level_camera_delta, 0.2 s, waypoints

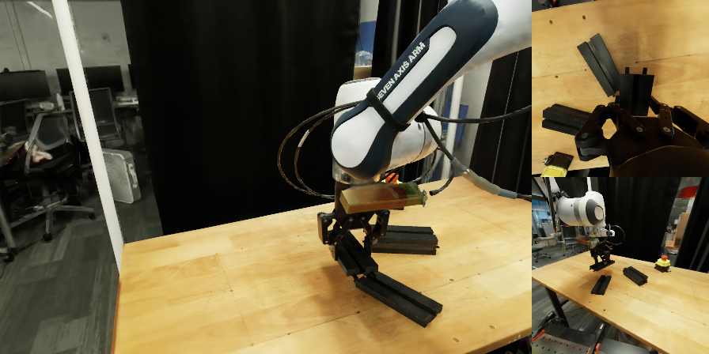R 157 400 592, -1 100 0, -98 -1 -18, 64. Camera 479, -2 35 94, 100 5 0

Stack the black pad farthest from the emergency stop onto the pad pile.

R558494538500456499460
